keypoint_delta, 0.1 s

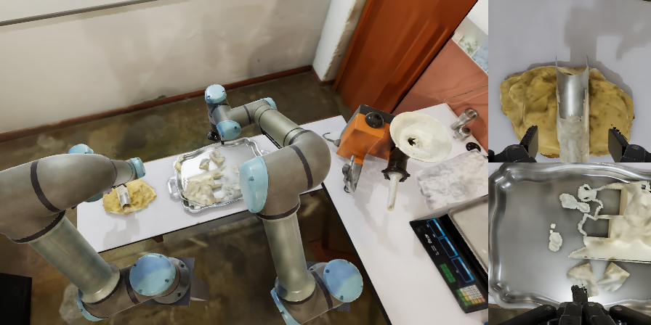R -97 1051 675, 0 100 0, -93 0 -38, 0. L -562 1131 478, 0 100 1, -90 0 -44, 70. Camera 1283, 0 88 47, 100 0 0

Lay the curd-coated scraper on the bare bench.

R500500500 L493549512506500477513500483
